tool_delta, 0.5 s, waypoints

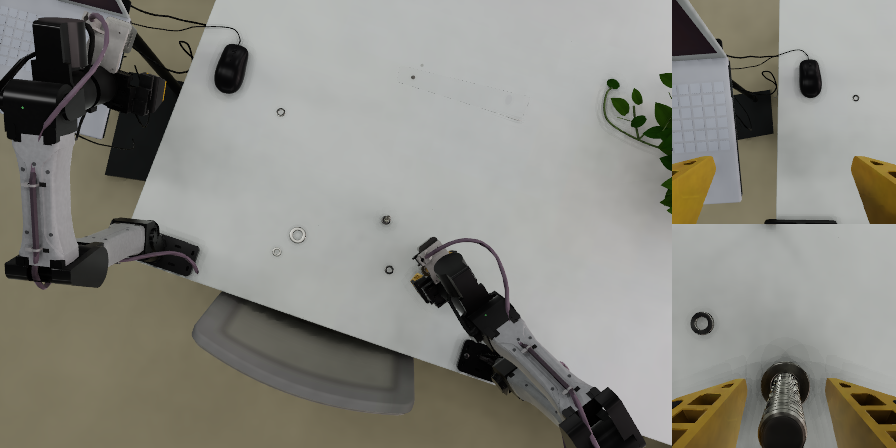R 205 1215 12, -29 88 37, 80 1 60, 53. L -347 932 331, 16 87 46, 95 0 -32, 94. Camera 1246, 0 100 9, 100 0 0

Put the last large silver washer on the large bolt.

R556491448502508497501 L500500500500500500500
